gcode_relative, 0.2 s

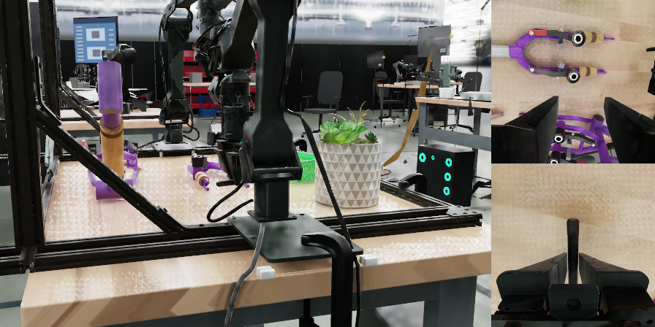R 2 -249 59, 1 -1 -100, -22 98 -2, 10. L 40 93 268, -4 -33 -94, 9 -94 33, 35. Camera -283 -1223 269, 30 94 -17, 95 -30 0

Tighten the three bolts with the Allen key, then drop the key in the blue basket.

T1 G91 G1 X0.2 Y2.6 Z0.4 A0.6 B0.2 C0.8 S0.0
T2 G91 G1 X0.0 Y0.0 Z0.0 A0.0 B0.0 C0.0 S35.3
